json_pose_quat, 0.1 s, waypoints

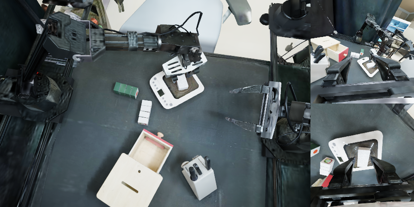R -150 44 59, 0 -2 -100, -50 87 -2, 50. L -9 180 227, -2 -100 -9, -94 -1 35, 65. Camera 178 -6 745, -29 -4 -96, -16 99 0
{"right": {"position": [-0.150, 0.044, 0.059], "rotation": [0.002, 0.256, -0.966, 0.010], "gripper": 0.050}, "left": {"position": [-0.009, 0.180, 0.227], "rotation": [0.559, 0.600, -0.428, 0.380], "gripper": 0.065}}

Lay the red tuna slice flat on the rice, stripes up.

{"right": {"position": [-0.146, 0.034, 0.107], "rotation": [0.002, 0.255, -0.967, 0.006]}, "left": {"position": [-0.010, 0.179, 0.227], "rotation": [0.559, 0.599, -0.429, 0.380]}}
